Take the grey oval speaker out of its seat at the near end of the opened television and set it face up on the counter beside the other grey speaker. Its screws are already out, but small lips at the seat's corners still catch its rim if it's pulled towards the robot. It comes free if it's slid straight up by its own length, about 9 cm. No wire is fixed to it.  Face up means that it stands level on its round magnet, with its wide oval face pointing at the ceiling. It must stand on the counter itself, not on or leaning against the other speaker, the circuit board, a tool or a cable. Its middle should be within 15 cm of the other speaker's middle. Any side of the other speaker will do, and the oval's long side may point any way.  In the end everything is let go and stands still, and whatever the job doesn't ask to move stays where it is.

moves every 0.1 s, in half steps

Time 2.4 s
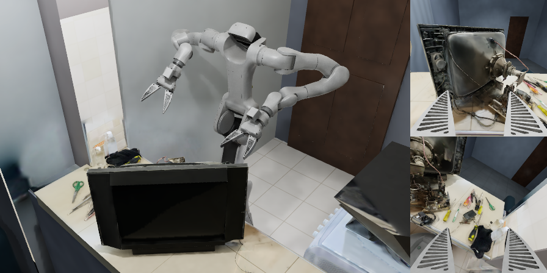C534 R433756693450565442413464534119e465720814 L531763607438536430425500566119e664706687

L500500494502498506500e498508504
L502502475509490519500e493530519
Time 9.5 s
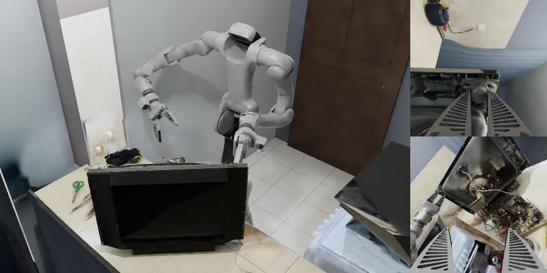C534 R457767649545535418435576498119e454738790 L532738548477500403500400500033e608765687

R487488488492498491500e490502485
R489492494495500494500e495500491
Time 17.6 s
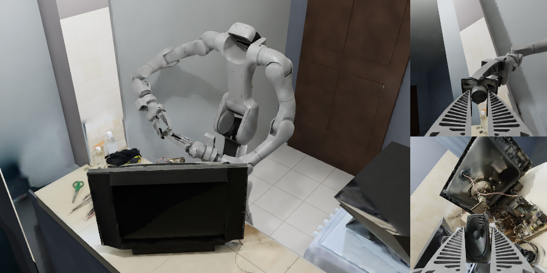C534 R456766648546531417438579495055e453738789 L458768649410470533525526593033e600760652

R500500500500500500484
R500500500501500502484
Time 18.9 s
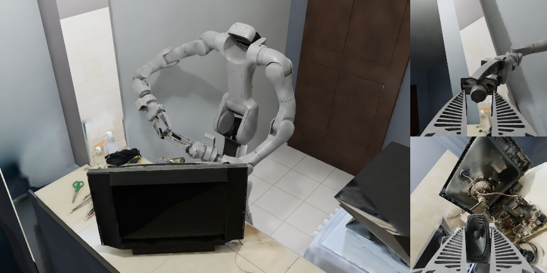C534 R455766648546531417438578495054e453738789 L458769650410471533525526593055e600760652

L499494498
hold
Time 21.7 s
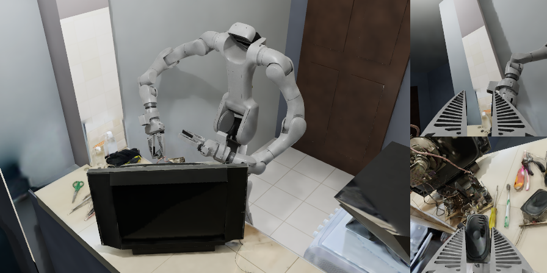C534 R440808656515573433412541525053e453738788 L473762644410470533525526593055e613755651

R399580540528512553490e497500497
R401552536522510550490e497500497
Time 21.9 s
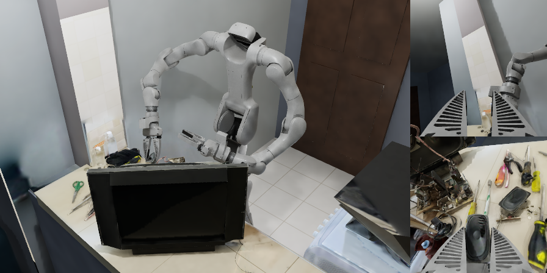C534 R432815660502579439408526531053e453738788 L473762644410470533525526593055e613755651

R413528528517508544490e497500497
R431510521510506533490e499498498
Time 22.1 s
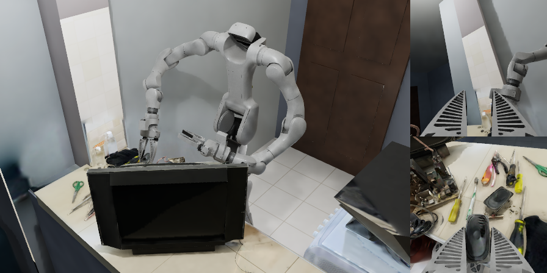C534 R424819663488582445407509534053e453739788 L473762644410470533525526593055e613755651

R455500510506504522490e497498500
R480498504502502509490e498498501
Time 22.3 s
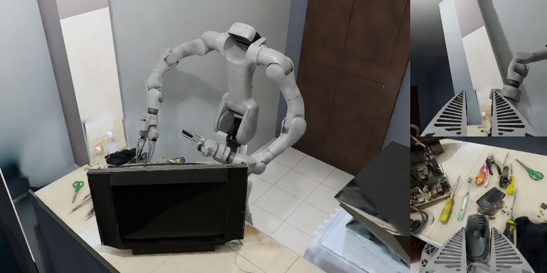C534 R419820665480582447407501536053e452738787 L473762644410470533525526593055e613755651

R490494498
R493494498
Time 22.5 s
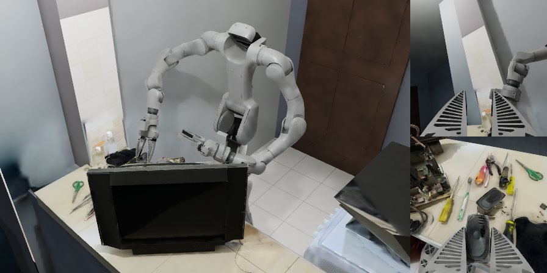C534 R419820665480582447407501536053e452738787 L473762644410470533525526593055e613755651

R492496499
R492496499
R492496499
R493498501
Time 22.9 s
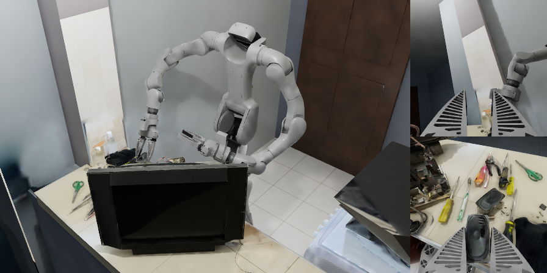C534 R419819665480582447407501536053e452738787 L473762644410470533525526593055e613755651

R494498500
hold
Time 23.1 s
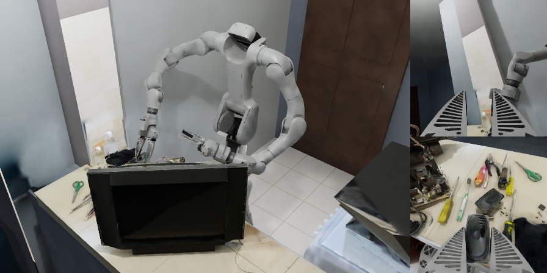C534 R418819665480582447407500536053e452738787 L473762644410470533525526593055e613755651

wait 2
R500512500
R500522500
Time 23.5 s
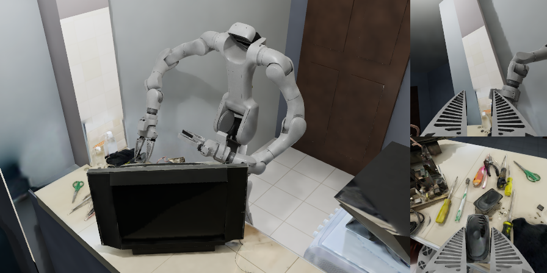C534 R417819665479582447407499536053e452739787 L473762644410470533525526593055e613755651

R507530499
R504532499
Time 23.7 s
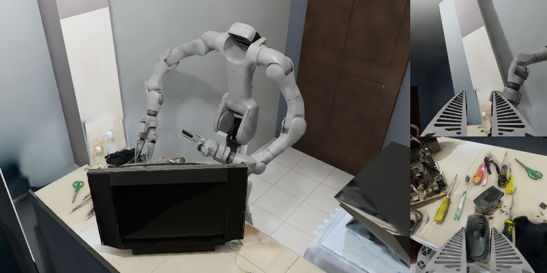C534 R418823665479582447407500536053e453740787 L473762644410470533525526593055e613755651

R504528499
R506522498
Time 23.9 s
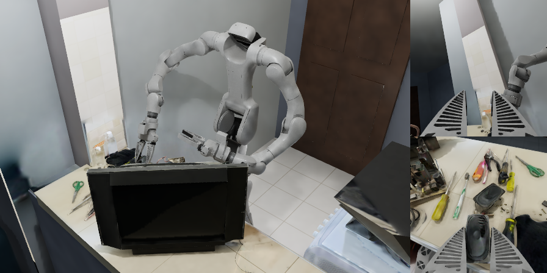C534 R417826665479582447407500536053e454741787 L473762644410470533525526593055e613755651

R506516498
R506512498
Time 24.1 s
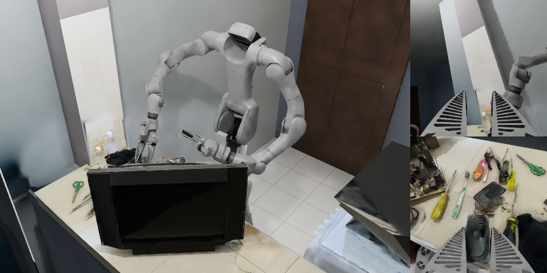C534 R418827665479582447407500536053e454741787 L473762644410470533525526593055e613755651

R504506499
R506504498
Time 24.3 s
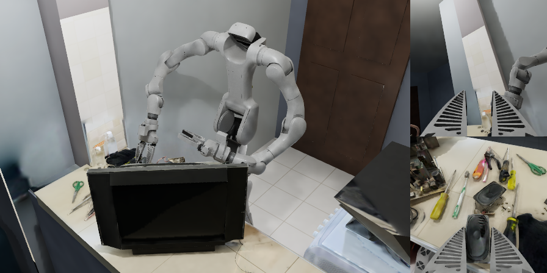C534 R418827665479582447407500536053e454741787 L473762644410470533525526593055e613755651

R504504499500500500514
R504504499500500500514
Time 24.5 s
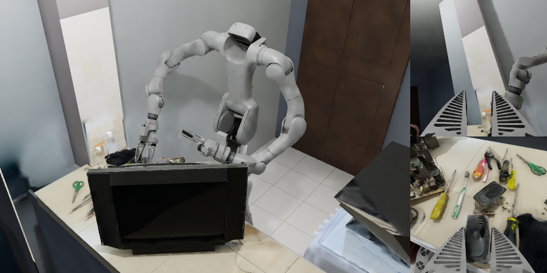C534 R417827665479582447407500536059e455741787 L473762644410470533525526593055e613755651

R504502499500500500511
R506502500
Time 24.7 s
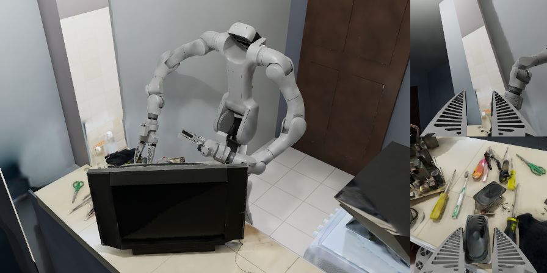C534 R418827665479582447407500536065e455741787 L473762644410470533525526593055e613755651

R506502500
R504502499
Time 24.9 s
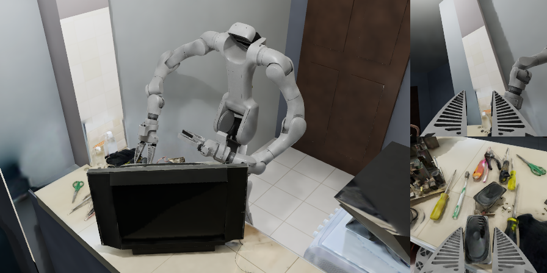C534 R418827664479582447407500536065e455741787 L473762644410470533525526593055e613755651

R503502500
R502490506
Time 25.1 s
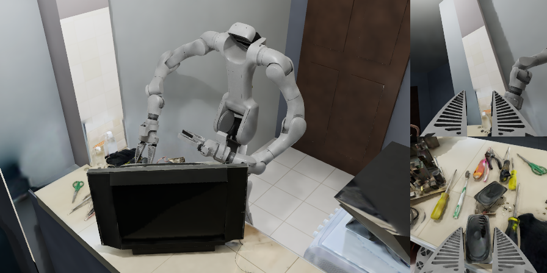C534 R418828664479582447407500536065e455742787 L473762644410470533525526593055e613755651

R504480510
R506478516
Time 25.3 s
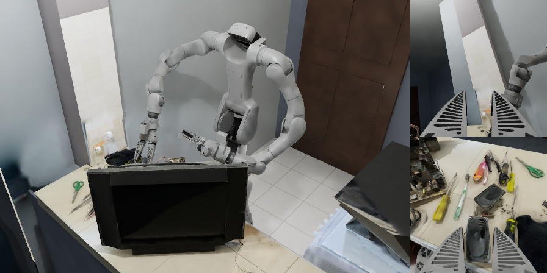C534 R418824665479582446407500536065e454740788 L473762644410470533525526593055e613755651

R507480518
R509482519
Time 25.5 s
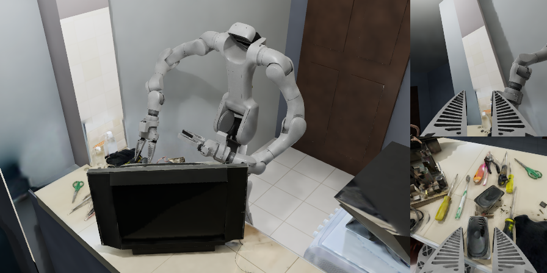C534 R418822666479582446407500536065e454738789 L473762644410470533525526593055e613755651

R509480519
R509482519
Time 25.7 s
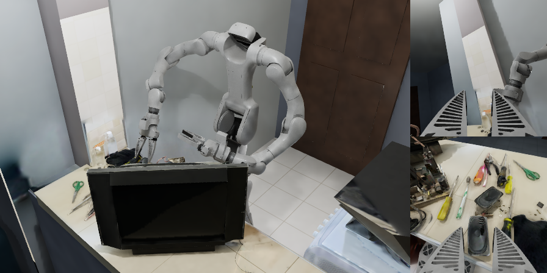C534 R419819667479581446407500537065e453737791 L473762644410470533525526593055e613755651

R507482518
R507480518
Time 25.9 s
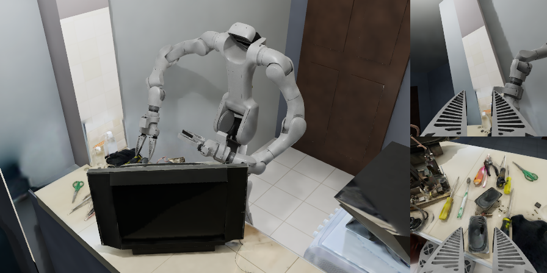C534 R419817668479581446407500537065e453735792 L473762644410470533525526593055e613755651

R509480519
R509482519e511500512
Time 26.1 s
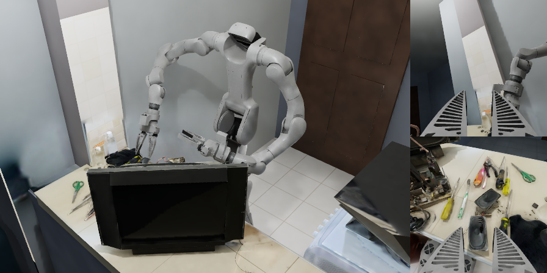C534 R419815669479581446407500537065e452733793 L473762644410470533525526593055e613755651

R510482518e514506509
R513496515
